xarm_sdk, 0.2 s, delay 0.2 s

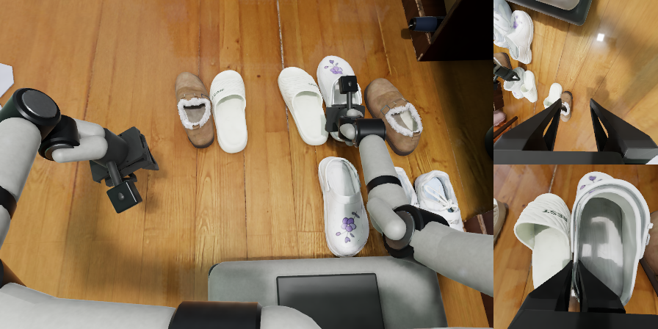R 605 -111 58, 65 12 -75, 7 -99 -10, 9. L 357 348 294, 0 -33 -94, -32 89 -31, 48. Camera 75 167 977, 39 -3 -92, -5 -100 1
right.set_servo_cartesian([605.2, -110.6, 58.2, -172.2, -40.9, -1.3])
right.set_gripper_position(86)
left.set_servo_cartesian([357.2, 347.6, 294.4, -161.7, -6.3, -162.3])
left.set_gripper_position(450)

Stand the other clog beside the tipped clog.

right.set_servo_cartesian([602.0, -112.1, 63.6, -172.5, -40.4, -1.0])
right.set_gripper_position(0)
left.set_servo_cartesian([357.2, 347.5, 294.5, -161.8, -6.3, -162.3])
left.set_gripper_position(456)
